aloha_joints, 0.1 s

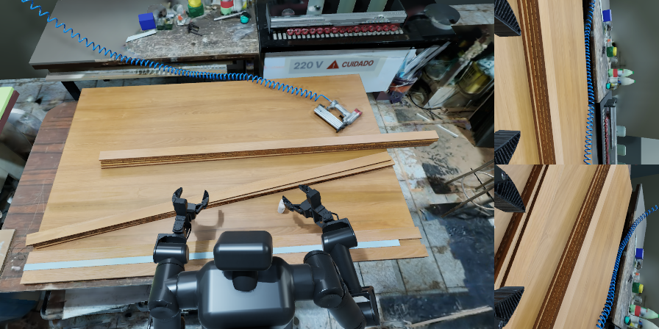R joints 23 -29 -14 -135 -20 40 26, 437 -237 196, 78 45 -44, 52 -85 5, 88. L joints 20 10 3 -139 9 39 -5, 471 214 220, 94 -17 -29, -18 -98 0, 105. Camera -108 -2 1424, 50 -3 -87, -6 -100 0
[0.358, 0.178, 0.053, -2.418, 0.165, 0.685, -0.089, 1.00, 0.408, -0.502, -0.244, -2.362, -0.342, 0.696, 0.450, 0.84]

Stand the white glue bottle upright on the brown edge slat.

[0.358, 0.178, 0.053, -2.418, 0.165, 0.685, -0.089, 1.00, 0.412, -0.623, -0.271, -2.285, -0.356, 0.649, 0.606, 0.83]
